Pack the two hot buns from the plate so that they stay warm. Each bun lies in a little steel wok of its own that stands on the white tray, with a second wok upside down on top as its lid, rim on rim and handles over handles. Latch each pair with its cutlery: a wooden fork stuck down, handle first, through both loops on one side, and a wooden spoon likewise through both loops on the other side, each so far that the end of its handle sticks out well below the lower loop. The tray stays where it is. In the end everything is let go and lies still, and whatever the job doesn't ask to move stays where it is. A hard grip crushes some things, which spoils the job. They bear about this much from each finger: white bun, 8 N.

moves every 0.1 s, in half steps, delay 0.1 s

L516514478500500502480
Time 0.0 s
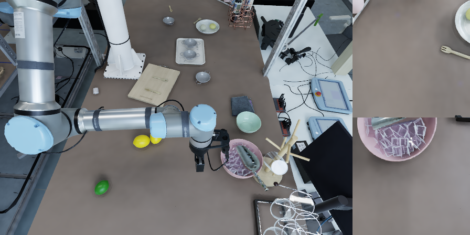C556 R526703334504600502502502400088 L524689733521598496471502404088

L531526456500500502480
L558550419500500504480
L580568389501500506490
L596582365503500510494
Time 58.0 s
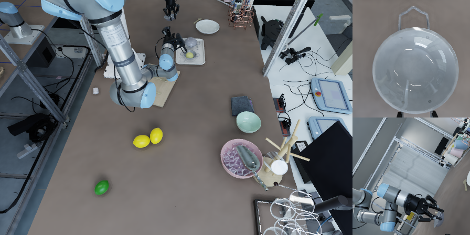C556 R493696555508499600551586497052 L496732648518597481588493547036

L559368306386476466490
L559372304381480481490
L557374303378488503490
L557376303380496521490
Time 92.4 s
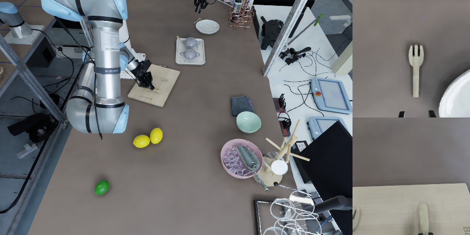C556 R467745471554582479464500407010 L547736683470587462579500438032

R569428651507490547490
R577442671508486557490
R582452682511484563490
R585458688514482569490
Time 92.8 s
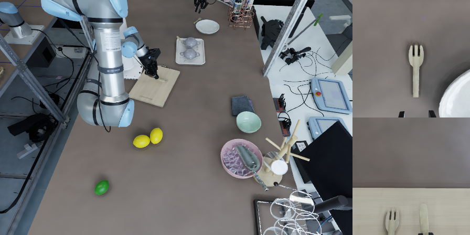C556 R474736488538591483468496405010 L547736683470587462579500438032

R587460692516482573490
R588462694518482576490
R588462696518482576490
R588460696520482576490
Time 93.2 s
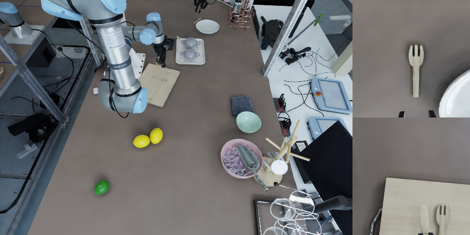C556 R483733511510599490476492403010 L547736683470587462579500438032

R590460693522482574490
R590460693522484570490
R589462691521484564490
R584468680520488554490
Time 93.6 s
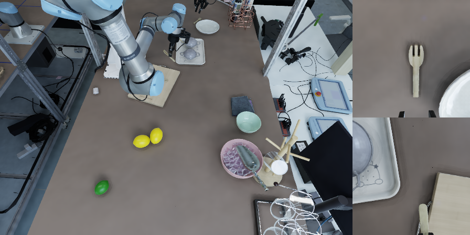C556 R493729534479598497486494401010 L547736683470587462579500438032

R579474666517490544490
R562494628514492533490
R547512595508496521490
R531516559506496513490
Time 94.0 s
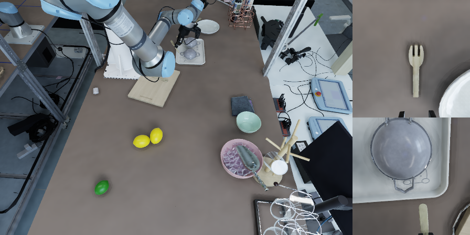C556 R502727554460592503491499400010 L547736683470587462579500438032

R520514534503498508490
R512508517
R509504507
R506502503
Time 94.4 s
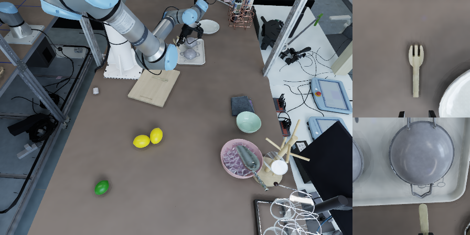C556 R504729559456590503492500400010 L547736683470587462579500438032

R506500501
R504500500
hold
hold
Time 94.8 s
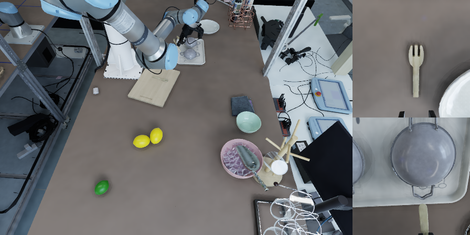C556 R505729560456589504493500400010 L547736683470587462579500438032

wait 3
R510518499
R522538498
R530556497
R536564498
R532558498
